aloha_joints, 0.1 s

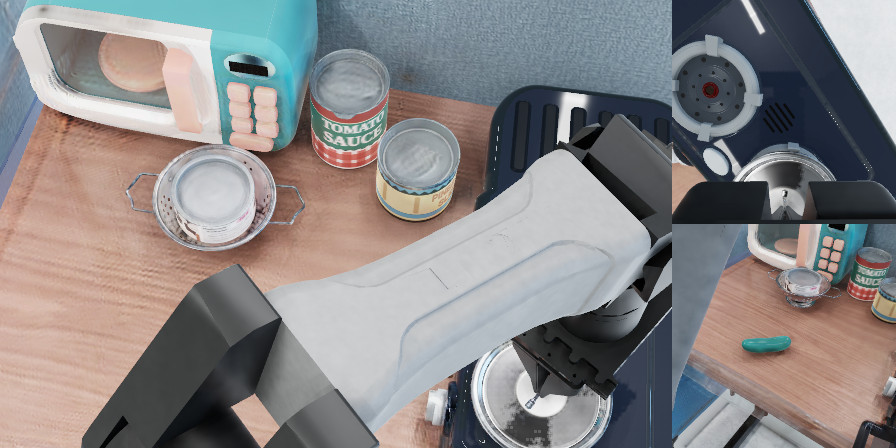R joints -41 113 95 -63 -1 -9, 277 -247 78, 13 -9 -99, -53 -85 1, 1. Camera -11 -161 793, 47 10 -88, 21 -98 0
[-0.716, 1.973, 1.666, -1.101, -0.013, -0.159, 0.02]

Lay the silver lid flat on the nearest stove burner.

[-0.716, 2.003, 1.706, -1.104, -0.023, -0.172, 0.00]
